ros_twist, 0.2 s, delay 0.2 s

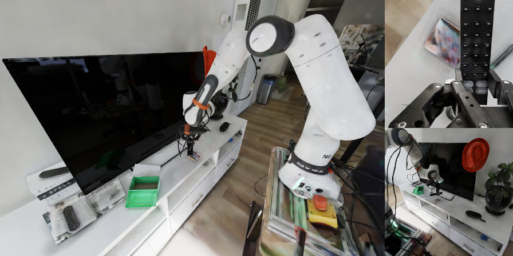R 567 -38 98, 1 0 -100, 87 50 1, 36. Camera 199 598 678, 41 -74 -53, -86 -50 3

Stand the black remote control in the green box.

twist: {linear: {x: 0.034, y: 0.124, z: 0.034}, angular: {x: -0.09, y: -0.05, z: 0.04}}
gripper: {position: 0.000}
